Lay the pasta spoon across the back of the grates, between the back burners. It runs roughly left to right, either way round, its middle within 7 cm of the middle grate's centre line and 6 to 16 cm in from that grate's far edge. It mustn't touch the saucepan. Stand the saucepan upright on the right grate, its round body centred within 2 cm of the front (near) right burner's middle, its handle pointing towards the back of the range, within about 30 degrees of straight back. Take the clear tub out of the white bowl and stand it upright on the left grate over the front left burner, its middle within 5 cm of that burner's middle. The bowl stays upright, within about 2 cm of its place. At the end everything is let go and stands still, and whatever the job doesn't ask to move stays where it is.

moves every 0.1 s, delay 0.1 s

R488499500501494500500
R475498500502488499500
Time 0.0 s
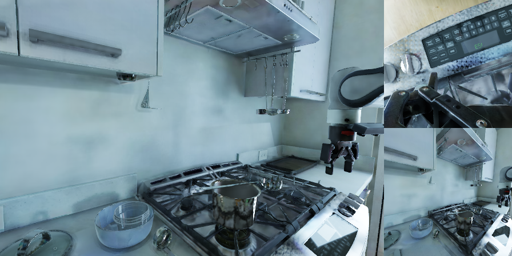C506 R626551408502600498406501467088e670468299

R463496501503480499500
R455495503504476499500
R454494506504473499500
R456495507504472499500
R459495508504472499500
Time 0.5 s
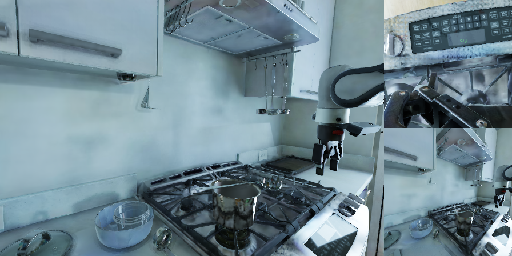C506 R613550407502600502416503446088e670467302

R461495509504472498500
R463496509504472498492
R463496509504472498492
R463496509505471498489
R463496509505471498495
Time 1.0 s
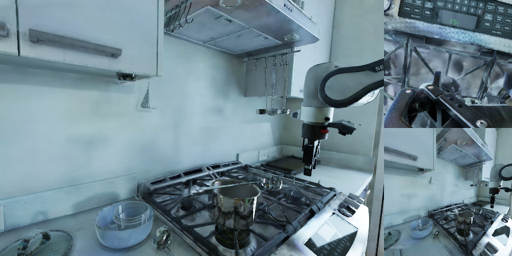C506 R599549407502600506439506421079e669466307

R463496509505471498491
R463497509505472498495
R462497509505472498489
R462498509505472498494
R461498508505471498489
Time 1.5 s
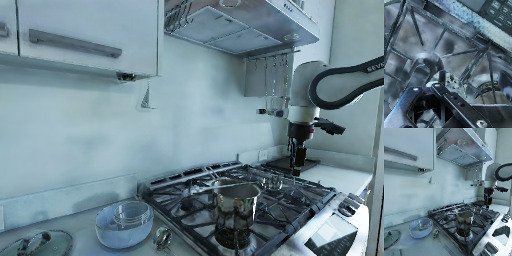C506 R586549408500599512468511406066e666464312

R460498508505471498494
R459498508505471498490
R458499509505471498494
R456500509505472499489
R455501509505472499493
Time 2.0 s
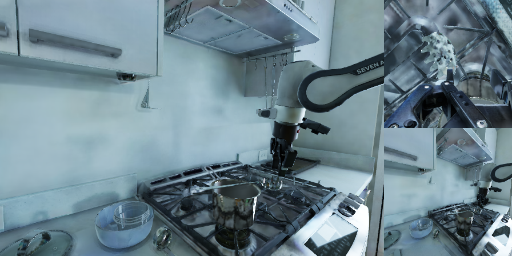C506 R574549408497599515499515401051e663464317

R466500508504479499495
R469500508503482499500
R471500508503484499500
R472499508503485499500
R474500507503487499500
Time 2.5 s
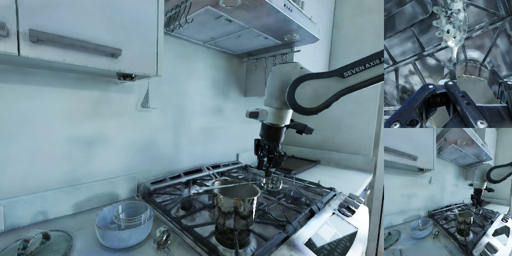C506 R562550408494598517524518405044e658464323

R480500507503490499500
R483500507503493500500
R485499507502495500500
R485499507502496500500
R485499506502497500500
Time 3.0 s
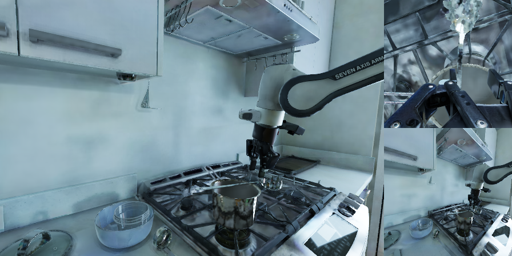C506 R556551409493598518534519408044e655464326

R485499506502497500500
R485499506502497500500
R488499506
R491498506
R493498506
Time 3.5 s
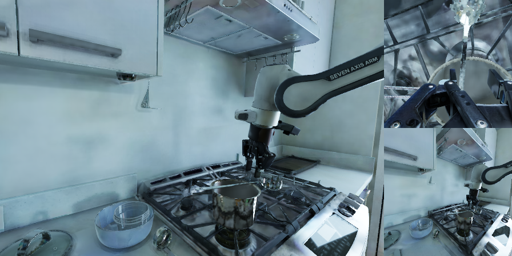C506 R552551409493598518535519408044e653464328

R494498505
R495498505
R495498505
R495498505
R495498505
R495498505
R496498504
R497499503
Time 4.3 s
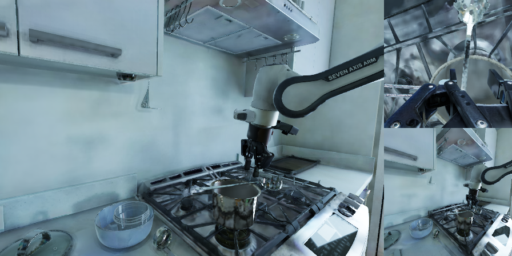C506 R552551410493598519536520409044e652464328

R498499501
hold
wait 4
R493505499500501500491
R486511497500501500491
R480517496500502500491
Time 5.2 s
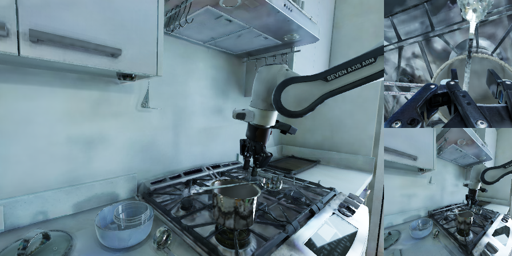C506 R550551410492598519537521409038e651465329

R477522495500504500500
R480524497500504500500
R483524500500504500500
R488521502500504501500
R492518503500504501500
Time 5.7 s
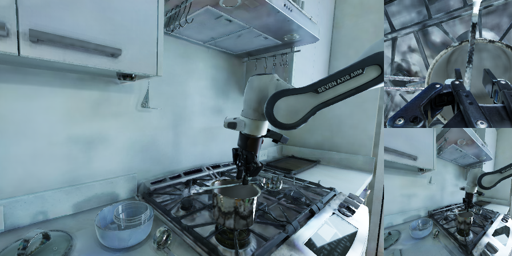C506 R543559409493598519537521409032e647466333

R496514503500503501500
R498510502500503500500
R500506501500503500468
R500503501500503500468
R500501500500503501472
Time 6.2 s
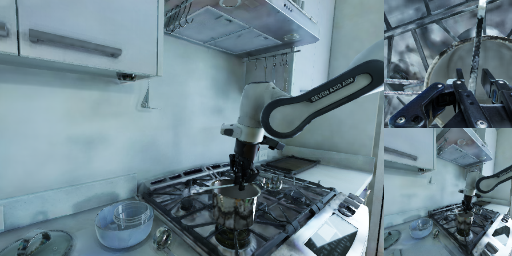C506 R542563409493598519537520409023e644467336

R500500500500503501482
R501500500500503501489
R501500500500503501489
R501500500500503501489
R501500500500503500490
R501500500500503500490
R501500500500503500490
R501500500500503500490
R501493500500503500490
R501485500
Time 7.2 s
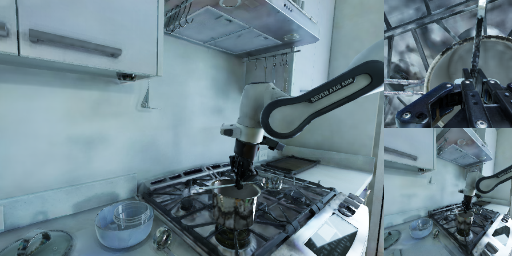C506 R542563410493598519536520409011e644467336

R501475500
R503466499
R505465497
R507466495
R507475493
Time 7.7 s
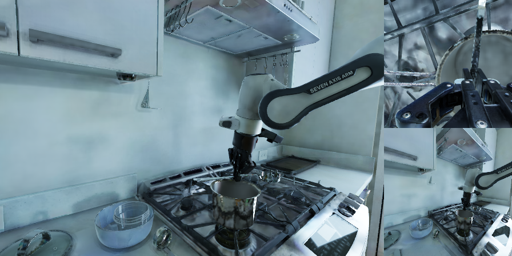C506 R540556411492598521535522409011e644466335

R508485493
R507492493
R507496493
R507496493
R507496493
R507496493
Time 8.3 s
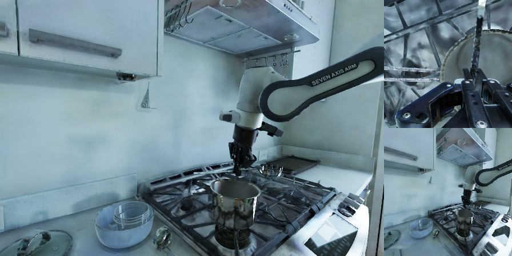C506 R540552411492597521534522409011e645466334

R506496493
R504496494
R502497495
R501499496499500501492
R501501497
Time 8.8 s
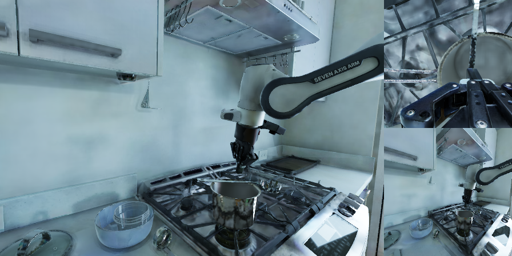C506 R542551410493598520534521408000e646466334

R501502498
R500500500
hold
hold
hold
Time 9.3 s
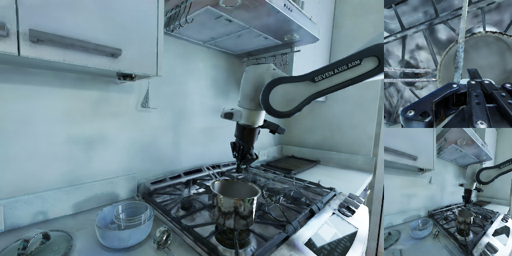C506 R541550410493598520534521408000e646466333

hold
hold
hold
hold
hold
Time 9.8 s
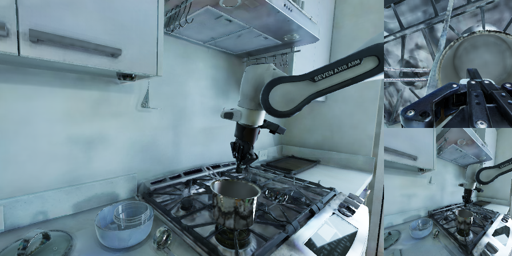C506 R541550410493598520533521408000e646466333

hold
hold
hold
hold
hold
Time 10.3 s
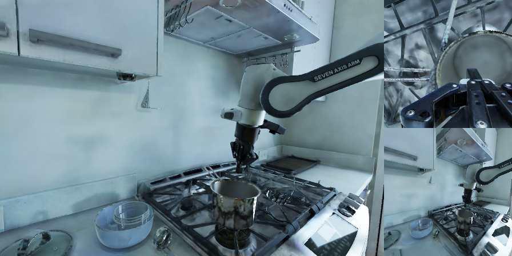C506 R541550410493598520534521408000e646466333

hold
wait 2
R508500506500502501514
R517500513499503503509
R528501521497506506521
R537502526496508509512
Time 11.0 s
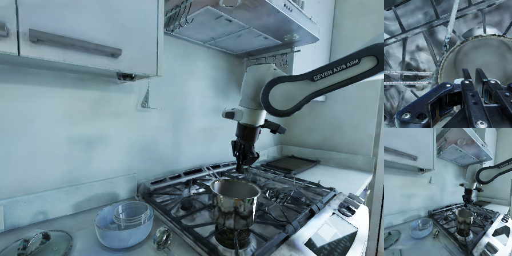C506 R543550412492598518532520407012e647466333

R534503524497507509512
R534510523498508510518
R531515519498508510516
R527518516498507510512
R522521513498506509500
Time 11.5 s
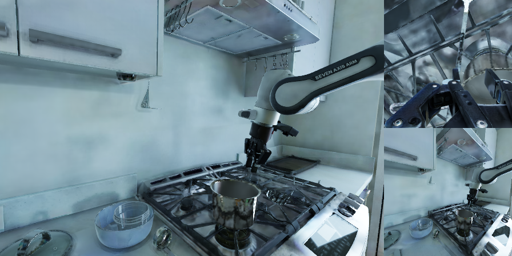C506 R556552422484598513520516403039e652465332

R517521509499505507500
R512520506500504506500
R509518504501503505500
R506514503501503504500
R504512502501502503500
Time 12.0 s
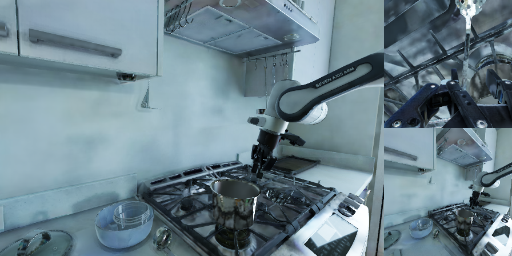C506 R562558426478597510514514402040e653465332

R503510502502501503500
R503511502502501503500
R503512502502501502500
R503513503
R502510502
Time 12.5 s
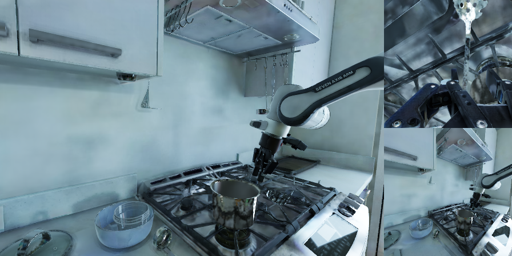C506 R563561426476597510512513402040e653465332

R501508502
R500506502
R499505503
R499505503
R499505503
R499505503
R499505503
R499505503
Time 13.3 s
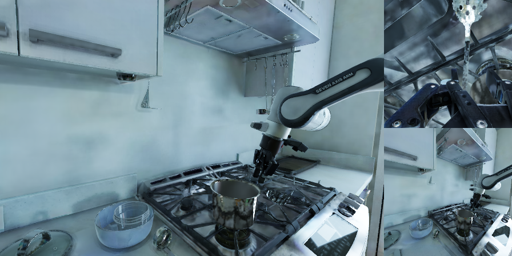C506 R564562426476596510512513402040e653465332

R500504502
R500503501
hold
hold
hold
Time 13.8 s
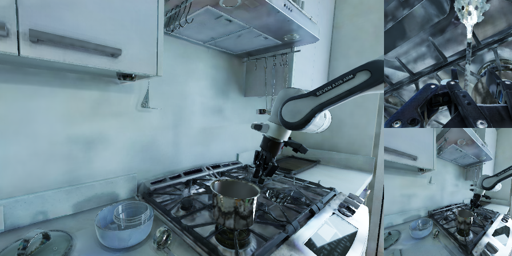C506 R564563426475596512511515402040e653465332

hold
R495507501500500500493
R490515501500501499493
R487521502500501499494
R484526501
R485525501
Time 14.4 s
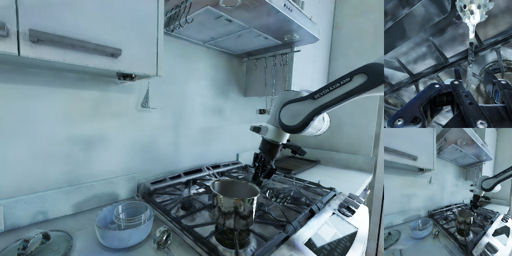C506 R563566427475596512511515402032e652465334

R487522501
R489517501
R490512500
R492507499500502499468
R493503498500502499468
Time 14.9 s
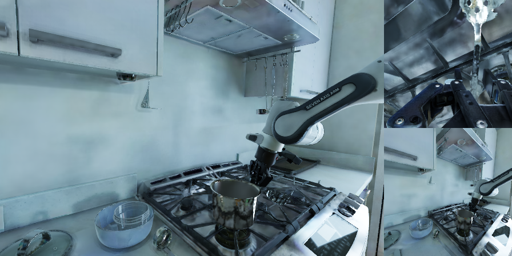C506 R560574428476596512512515402030e648466338

R493501498500502499472
R493500498500502500482
R494500499500502500489
R494500499500502500489
R494500498500502499489
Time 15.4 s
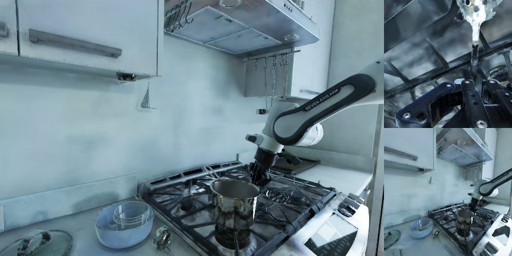C506 R560574428476596512512515402011e648466338

R494500498
R494500498
R494500498
R494500498
R494498501500504499490
R495496504500505499490
R497492508500504499490
R498489511
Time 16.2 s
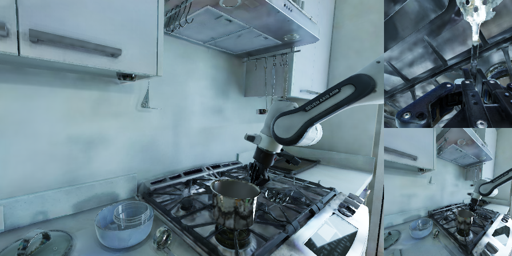C506 R558574427476596512508515401011e648466338

R499480512
R500474513
R502464513500500496490
R505457513500499493490
R506454512500497491490
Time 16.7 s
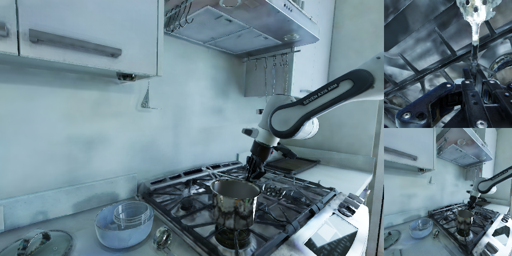C506 R556567431476596514507516402011e648466339

R507454510500496489490
R508466507500498491490
R508479505500499494490
R507490502499500496490
R507496500499500497490
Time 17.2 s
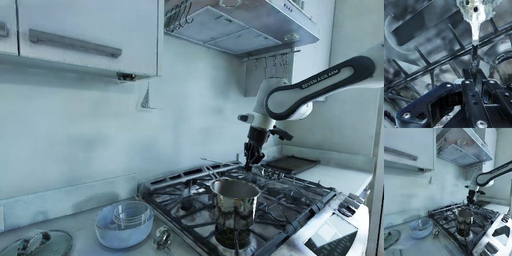C506 R556555434483597514512517402011e648466339

R507497500499500497490
R507497501499500497490
R507497501499500497490
R506497501499500497490
R506497501
R506497501
R506497501
R506497501
R506497501
R505497501
R504497502
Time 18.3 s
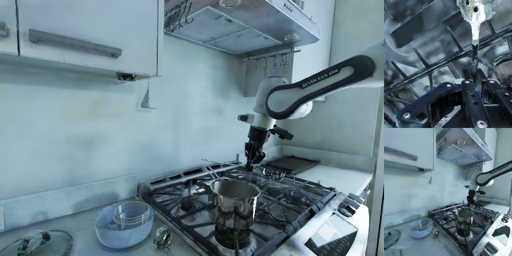C506 R557555433485598514513516402011e648466339

R502498502
R502499501
hold
hold
hold
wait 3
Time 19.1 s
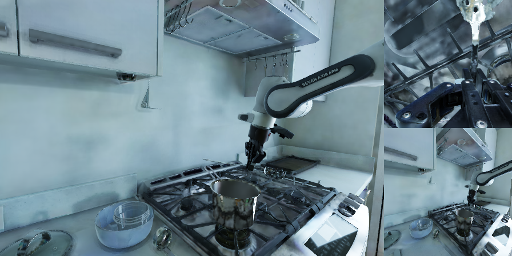C506 R558554433485598513513515402011e648466339

hold
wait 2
R504500512500498499490
R509500524501496498490
R513501538501493497490
R515503546502490496490
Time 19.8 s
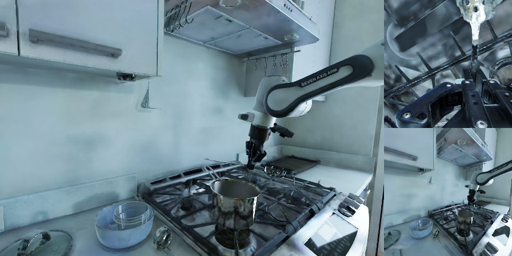C506 R559554436486598514513516402011e647467340

R515504549502488496490
R514505550502487496490
R513506550501486495490
R512506549502485495490
R511507550502485495490
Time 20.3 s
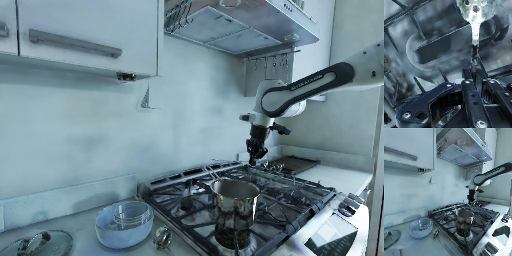C506 R566555453490598515524517405011e644470348

R510508551502484495490
R509509551502484494490
R507512551502484494490
R505516552502484494490
R503518551502484494490
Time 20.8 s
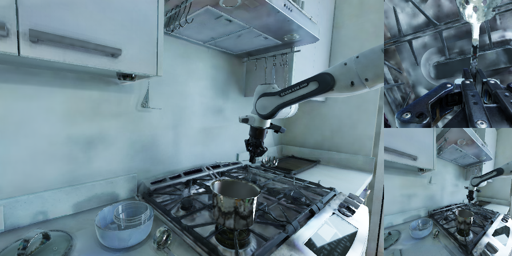C506 R572557470494598516540517410011e640475359

R496526546502484495490
R489532541502485495490
R485536536502485495490
R475537530502486495490
R468537526503486496490
